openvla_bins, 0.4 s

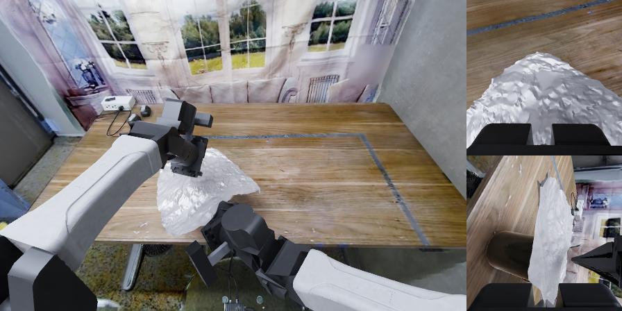R -24 125 557, -58 -17 80, -31 -86 -41, 2. L -104 54 609, 17 15 97, 96 19 -20, 0. Camera 657, -2 -68 -73

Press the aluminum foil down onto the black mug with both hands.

128 132 131 128 128 128 0 128 135 137 129 128 128 0
